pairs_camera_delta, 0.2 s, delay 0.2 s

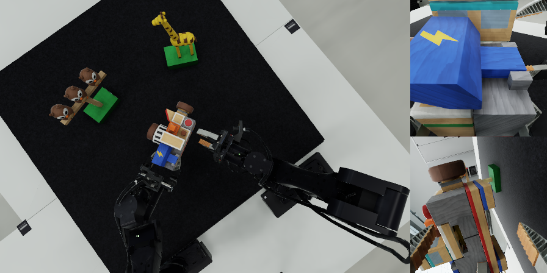R -7 7 669, -89 -43 18, 3 33 94, 90. L -112 65 656, 38 -85 36, 91 41 -1, 62. Camera 833, 0 -6 -100

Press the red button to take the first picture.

R: position x=-7 y=-4 z=-24 rotation rx=+1.2 ry=-4.7 rz=+0.3 grip=-1 | L: position x=+0 y=+0 z=+0 grip=-21
